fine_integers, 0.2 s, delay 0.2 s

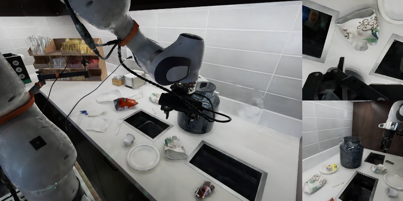R 457 -69 185, 10 13 -99, -40 91 8, 88. Camera 25 -359 570, 60 63 -49, 72 -70 -1
45723,-6859,18477,-6084,29528,1601,8800

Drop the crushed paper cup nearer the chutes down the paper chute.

48265,-3740,8493,-8495,29567,303,8800
